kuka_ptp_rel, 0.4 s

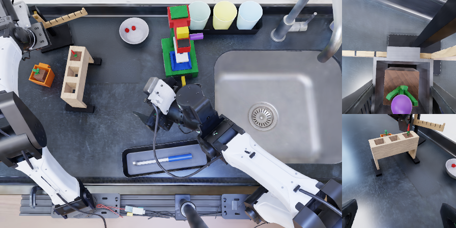R joints 42 78 44 6 -16 -10, 279 66 171, 43 77 -47, 87 -49 0, 94. L joints 20 118 96 -37 3 0, 494 415 100, 49 13 -86, 32 -95 4, 54. Camera 60 0 885, 24 0 -97, 1 -100 0

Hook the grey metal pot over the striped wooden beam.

R: GRIP(94.0)
L: PTP_REL {A1 0.60, A2 0.05, A3 -0.78, A4 0.52, A5 3.65, A6 -1.32}
L: GRIP(13.1)
